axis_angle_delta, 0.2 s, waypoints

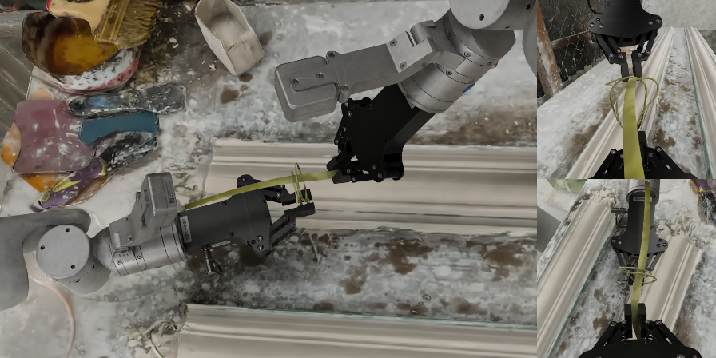R 407 -143 169, -28 58 -77, 90 43 0, 7. L 390 -92 102, 32 -94 -11, -95 -32 0, 9. Camera 150 -231 866, 32 22 -92, 9 -98 -20

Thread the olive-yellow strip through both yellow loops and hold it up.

right position: 0.0 0.0 0.0; rotation: -0.73 -0.28 -0.62 0.3; gripper: 0.3
left position: 0.0 0.1 0.0; rotation: 0.48 -0.35 -0.80 0.1; gripper: 2.2
